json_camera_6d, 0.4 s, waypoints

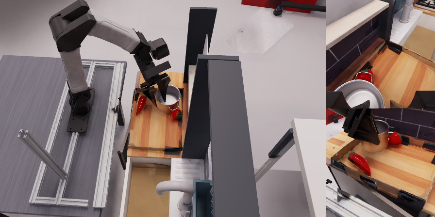R -14 -26 1053, 42 90 10, -85 43 -29, 37. Camera 934, 1 -53 -85
{"arm": {"position": [-0.014, -0.026, 1.053], "rotation": [0.307, -0.034, -0.951, -0.854, 0.432, -0.291], "gripper": 0.037}}

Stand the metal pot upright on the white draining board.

{"arm": {"position": [-0.013, -0.026, 1.053], "rotation": [0.307, -0.034, -0.951, -0.854, 0.432, -0.291], "gripper": 0.000}}
